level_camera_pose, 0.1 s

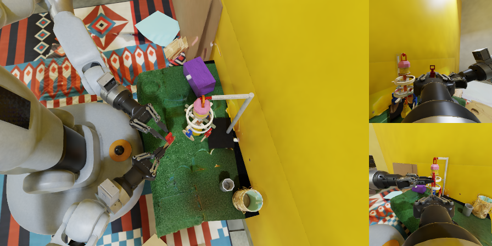R -58 658 162, 60 35 72, 76 0 -64, 2. L -52 593 175, 77 0 -64, -64 0 -77, 20. Camera 848, 0 94 35, 100 0 0
R486664290560535572576500436002 L487648294577500436436500423020

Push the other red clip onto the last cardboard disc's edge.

R486664290561534572576500435000 L487649294577500436436500423007
